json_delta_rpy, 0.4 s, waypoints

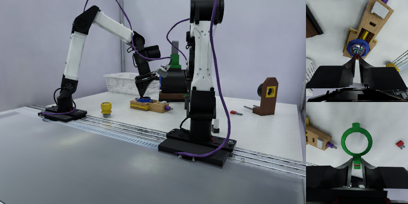R 307 -167 90, 23 12 -97, 47 -88 0, 28. L 285 87 73, 9 -25 -96, -94 -33 0, 11. Camera -598 -497 284, 83 50 -23, 51 -86 0

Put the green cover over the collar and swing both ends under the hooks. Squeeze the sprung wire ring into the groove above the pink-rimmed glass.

{"right": {"position": {"x": -0.1, "y": 0.0, "z": -0.1}, "rotation": {"roll": 0.1, "pitch": -0.1, "yaw": 0.0}, "grip": 0.00}, "left": {"position": {"x": -5.0, "y": 3.4, "z": 5.5}, "rotation": {"roll": 2.4, "pitch": 0.0, "yaw": 0.8}, "grip": 0.00}}
